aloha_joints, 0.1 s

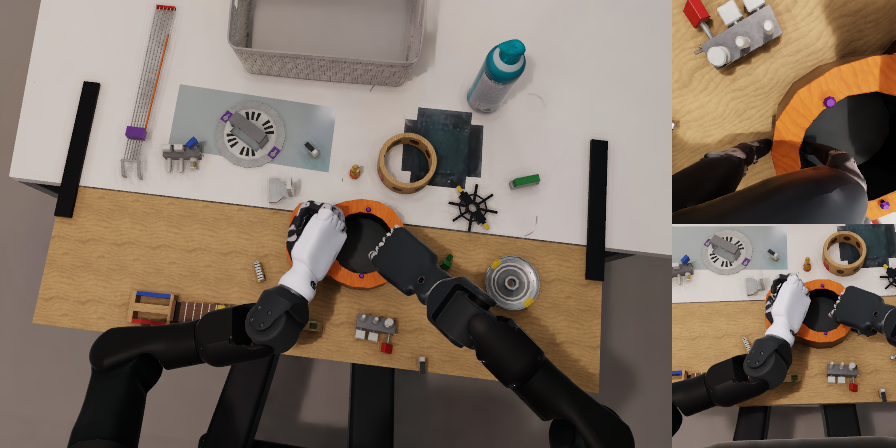R joints -49 -42 52 -4 -44 -11 35, 439 -112 40, 1 0 -100, 50 87 1, 23, tips -16 95 167, -16 143 177, -33 104 137, -39 104 115, -53 104 115. L joints -45 16 -62 -7 108 7 -51, 499 37 81, 48 37 -79, 64 -77 3, 42, tips 42 103 149, 42 169 146, 50 116 106, 63 116 91, 86 113 82. Camera 297 -33 1038, 20 3 -98, 14 -99 0
[-0.794, 0.281, -1.079, -0.119, 1.887, 0.124, -0.891, 0.69, 0.042, 0.103, 0.149, 0.042, 0.169, 0.146, 0.050, 0.116, 0.106, 0.063, 0.116, 0.091, 0.086, 0.113, 0.082, -0.859, -0.738, 0.905, -0.074, -0.774, -0.186, 0.603, 0.35, -0.016, 0.095, 0.167, -0.016, 0.143, 0.177, -0.033, 0.104, 0.137, -0.039, 0.104, 0.115, -0.053, 0.104, 0.115]

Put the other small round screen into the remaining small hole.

[-0.785, 0.165, -1.041, -0.042, 1.961, 0.149, -1.042, 0.77, 0.042, 0.103, 0.149, 0.042, 0.168, 0.146, 0.050, 0.116, 0.106, 0.063, 0.116, 0.091, 0.086, 0.113, 0.082, -0.859, -0.738, 0.905, -0.074, -0.774, -0.186, 0.603, 0.00, -0.017, 0.095, 0.167, -0.016, 0.143, 0.177, -0.033, 0.104, 0.137, -0.039, 0.104, 0.115, -0.053, 0.104, 0.115]
